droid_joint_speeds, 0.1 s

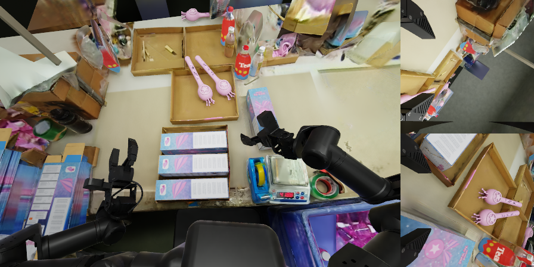R joints -42 -59 48 -120 -82 53 -22, 499 -138 121, 54 38 -75, 62 -78 5, 107. L joints 91 82 27 -136 64 -69 46, 385 393 243, 98 18 -12, 22 -80 55, 108. Camera 162 18 909, 36 9 -93, 4 -100 -8

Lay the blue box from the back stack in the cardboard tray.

[0.33, -0.18, -0.25, 0.02, -0.31, -0.32, -0.41, 0.00, 0.00, 0.00, 0.00, 0.00, 0.00, 0.00, 0.00, 0.00]
